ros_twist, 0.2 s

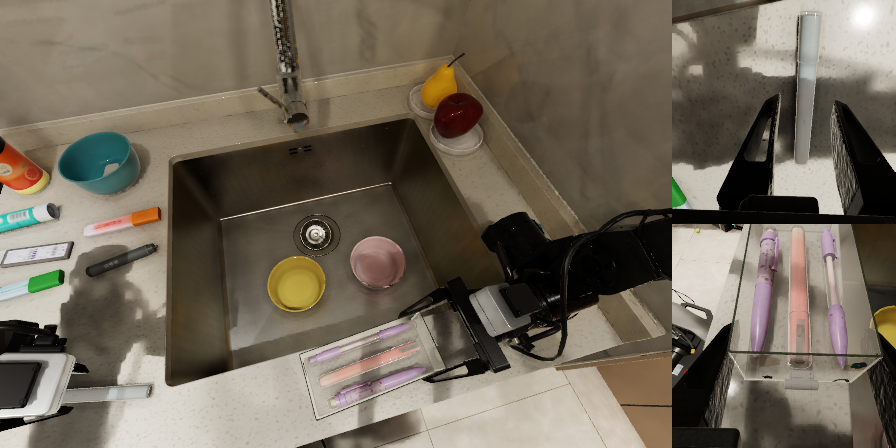R 285 -72 28, -29 89 -34, 95 31 0, 70. L 236 314 72, 3 -26 -97, -100 -4 -2, 28. Camera 228 33 429, 50 0 -87, 0 -100 0

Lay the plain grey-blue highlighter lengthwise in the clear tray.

right_twist: {linear: {x: 0.000, y: 0.000, z: 0.000}, angular: {x: 0.00, y: 0.00, z: 0.00}}
right_gripper: {position: 0.063}
left_twist: {linear: {x: 0.002, y: 0.058, z: -0.127}, angular: {x: -0.01, y: -0.04, z: -0.10}}
left_gripper: {position: 0.030}
